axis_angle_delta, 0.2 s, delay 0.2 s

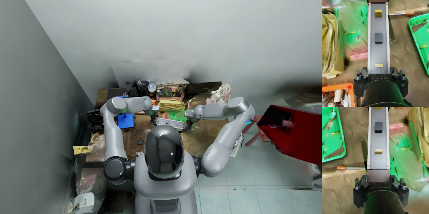R 438 -201 28, 7 27 -96, 97 -25 1, 65. L 499 27 26, -8 -26 -96, -97 26 0, 65. Camera -193 9 1502, 49 -1 -87, -6 -100 -2

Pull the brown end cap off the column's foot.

right position: -1.4 -6.5 0.0; rotation: -0.92 0.09 -0.39 1.5; gripper: 2.4
left position: 0.2 0.5 0.0; rotation: 0.82 -0.31 0.48 0.6; gripper: 2.4
